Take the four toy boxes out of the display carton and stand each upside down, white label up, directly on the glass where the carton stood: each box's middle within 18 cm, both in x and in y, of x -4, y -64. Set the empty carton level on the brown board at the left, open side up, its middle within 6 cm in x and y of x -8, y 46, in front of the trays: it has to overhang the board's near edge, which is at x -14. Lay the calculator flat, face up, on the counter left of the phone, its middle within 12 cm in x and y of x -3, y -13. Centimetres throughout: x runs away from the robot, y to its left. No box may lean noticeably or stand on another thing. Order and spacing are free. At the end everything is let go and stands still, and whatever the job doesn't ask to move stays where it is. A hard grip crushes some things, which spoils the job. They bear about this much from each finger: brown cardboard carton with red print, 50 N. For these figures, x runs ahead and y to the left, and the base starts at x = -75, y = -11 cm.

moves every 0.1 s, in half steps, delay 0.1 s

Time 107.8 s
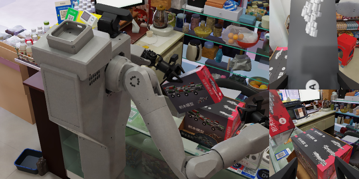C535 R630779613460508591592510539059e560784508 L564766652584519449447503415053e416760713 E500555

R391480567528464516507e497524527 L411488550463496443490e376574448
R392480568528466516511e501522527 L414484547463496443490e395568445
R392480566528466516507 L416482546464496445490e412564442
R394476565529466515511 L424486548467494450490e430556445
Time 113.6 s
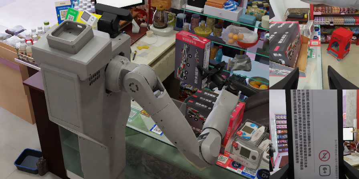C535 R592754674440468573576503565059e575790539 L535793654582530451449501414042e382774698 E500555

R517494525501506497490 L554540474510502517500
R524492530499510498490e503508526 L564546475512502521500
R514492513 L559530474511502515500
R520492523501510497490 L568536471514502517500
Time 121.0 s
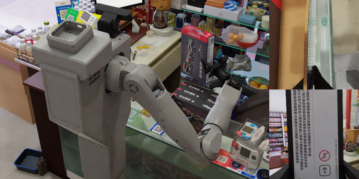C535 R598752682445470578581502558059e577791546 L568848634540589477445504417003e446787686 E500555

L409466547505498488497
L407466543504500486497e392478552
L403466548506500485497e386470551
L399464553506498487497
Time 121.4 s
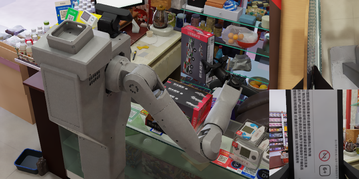C535 R598752682445470578581502558059e577791546 L542847639539589476445502417003e422785694 E500555

L397462558508498486497e371464536
L394464560507498484497e364458531
R501508502497500495490 L383468557506498487497e354452523
R504514502493500492490 L375470555506498487497e345446514
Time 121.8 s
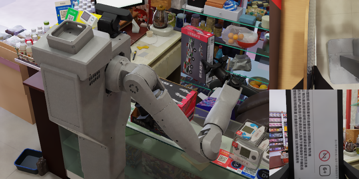C535 R598752682445470578581502558059e577790546 L525846645540589477446503416003e404780699 E500555

R507528505486496483490 L370468558506498487497e337440505
R513538506478494478490 L362468560506498487497e328432492
R519550510471490468490 L353468561506498487497e319424481
R525550511469490465490 L342470562506498487497e311414467
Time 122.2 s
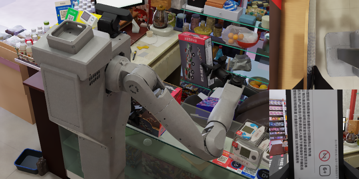C535 R598759683439486578579499561059e582785546 L504845651540589477447503415003e383773699 E500555

R527552512467490461490 L333470562506500487497e304404455
R530548513467490461490 L322470564507500489497e299390442
R529550511467490461490 L313468567507498489497e297376429
R529548511468492463490 L304466572509498488497e298360419
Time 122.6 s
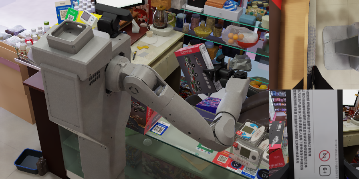C535 R602772685434521572572494569059e592775549 L485845657541588477447502415003e363764695 E500555

R526552509468492463490 L293466573507500489497e303344407
R523558508468490463490 L282466573507500489497e309330399
R520566507468490463490 L269466576508500491497e317316392
R519568505469492465490 L259466577508500491497e330302387
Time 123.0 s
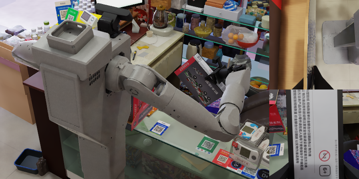C535 R605785686438554557565493576059e598767555 L466845663542588478449503414003e345752688 E500555

R514572501468492463490 L250466578508500491497e343292385
R515578498466490464490 L242464580507502492497e359286382
R513580499469490465490 L235464584508502493497e376282382
R509578504470492467490 L229464585508500493497e393284384
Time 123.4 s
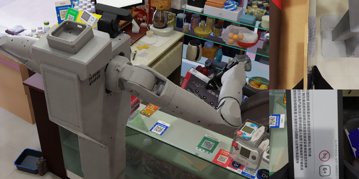C535 R608804684453582534555497583059e600764563 L443844669544587478449504414003e330735678 E500555

R507574505475494473490 L224466592508500493497e410290390
R504566502481494479490 L222466593509500495497e428302398
R505556504490498487490 L226466600507500496497e445320412
R505554502493502492490 L237466608507500496497e460342426
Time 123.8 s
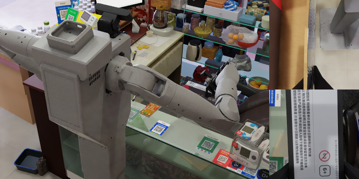C535 R608817685466592520551500586059e600765569 L417844677545587479449505414003e321718669 E500555

R504548500 L253468615507500496497e475370443
R502548496 L278470619507500496497e486402460
R500538496 L314476614508498498497e494438478
R502528495 L368484600508496498497
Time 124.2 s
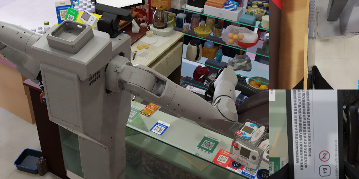C535 R609824685467592520552501585059e599767570 L375842694542588479448505415003e317703662 E500555

R499516498499500498514 L412486584505498493497
R501514497499500498510 L431486578504500486497
R501512497499500498509 L421488588505498488497
R501512497 L412488596507494492497
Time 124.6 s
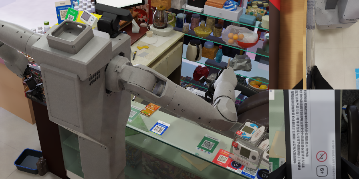C535 R609824685467592520552500586067e599767570 L358842703543587477446504416004e317702662 E500555

R502506496 L405488600508494493497
R502498496 L415486597507494492497
R504478495 L437492588507496489497
R508460493 L455500583507496489497
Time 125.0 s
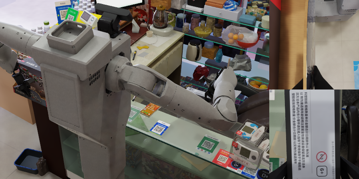C535 R609823685467592520551500586067e599767570 L336843717541588477447503415004e318708665 E500555

R514438492e522468490 L479504572507496489497
R518426492e525460488 L491506565507496489497
R523418492 L505498554509494488497
R517422490 L510492547509496488497
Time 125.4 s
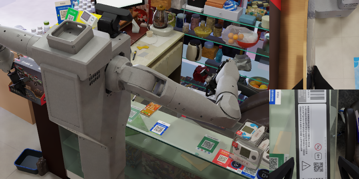C535 R610808685467592520551500586067e602761569 L327848725541588476446502416004e320716669 E500555

R513436490 L515482540510494490497
R509448492 L516478537510494490497
R509468492 L517476534510494490497
R506484494e512476493 L517476534509496488497
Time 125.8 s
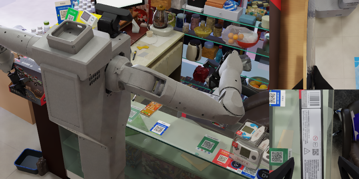C535 R612797684467592520551499586067e605756568 L327848726541588476446502416004e321718669 E500555

R504498495e510482494 L516476532509496488497
R509502495 L517476534510494490497
R507502496 L514482529508494493497
R503510494 L505488518504498495497
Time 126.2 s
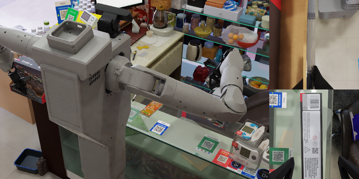C535 R612794684466592521551499586067e606753568 L329846729545587480449507415004e321718669 E500555

R502512495 L501496506
R504510495 L501502497
R502508496 L502504496
R502504499 L502504499
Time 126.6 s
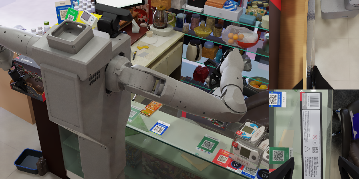C535 R612794684467592520551499586067e606753568 L329845730546587480449508415004e321718669 E500555

R502504499 L502504499
R500504500
R500504500
hold
R500504500
hold
R498504501
R498504501
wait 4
L498506505
L497510511
L499516523
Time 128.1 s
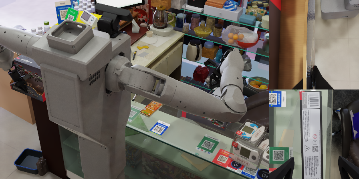C535 R612794684467592520552499586067e606753568 L329846731545587480449508415004e321719670 E500555

L505518529
L513518536
L520516535
L517514530500500496497
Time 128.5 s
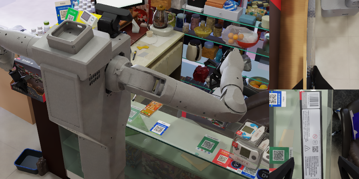C535 R612794684467592520552499586067e606753568 L329850736544587480449507414004e323724672 E500555

L513514523496502498497
L507512512494502501497
L506510503490502503497
L504508500490500503497
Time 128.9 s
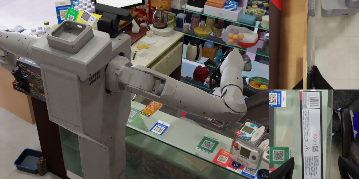C535 R612794684467592520552499586067e606753568 L330851738543587477448503414003e325729674 E500555

L502508503491500505497
L500510500493498504527
L500512496496498505527
L491514489495500507521
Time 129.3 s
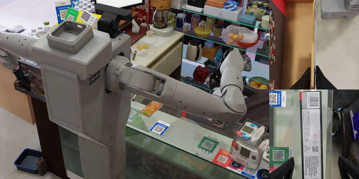C535 R612794684467592520552499586067e606753568 L333849742547585478450506414026e326730675 E500555

L483522475491502512500
L482524473489502513500
L483526470489502513500
L488520479492502507500
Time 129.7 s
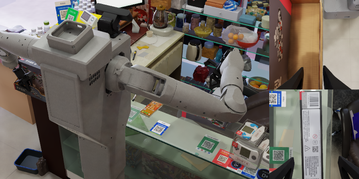C535 R612794684467592520552499586067e606753568 L331849742545587477450503414029e326730675 E500555

L489504488495500503500
L488494495
L478468506
L467450512
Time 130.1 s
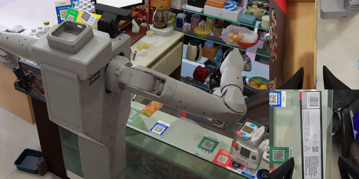C535 R612794684467592520552499586067e606753568 L331849740544586474449500414029e325728675 E500555

L463426516506500506500
L467410523514498508500
L477394513519498512500
L481384504522498515500
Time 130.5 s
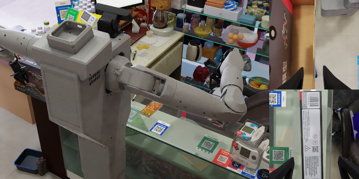C535 R612794684467592520552499586067e606753568 L326835743541589479450503414029e322719671 E500555

L491380500525498516505e474370441
L497374506528498516505e482368439
L508390518523498517509e490398453
L514410524518500515506e495430466
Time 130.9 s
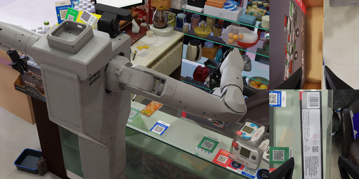C535 R612794684467592520552499586067e606753568 L327816746535594494450513414034e318702664 E500555

L536446547509500508512
L548482560502500503509
L561504564497500499513
L568508567499500498509
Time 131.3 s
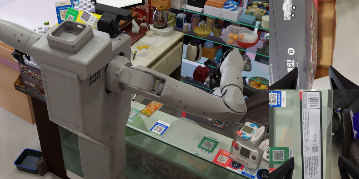C535 R612794684467592520552499586067e606753568 L334804757529596499449515415050e318697663 E500555

L547516551500500500508
L528524533
L509528511
L497526502
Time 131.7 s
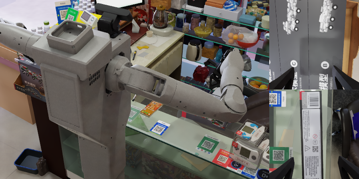C535 R613794684467592520552499586067e606753567 L343806766531595500449517416057e320705668 E500555

L497516499
L492510498
L494506497
L494506497
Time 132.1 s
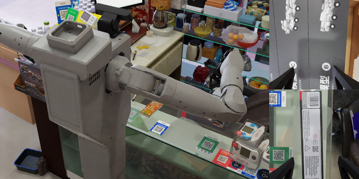C535 R613794684467592520552499586067e606753567 L343807766531595500449517416057e320706669 E500555

L495508498
L495508498
L495506498
L496504498
L497504499
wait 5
L502508496
L505518493
L506526490
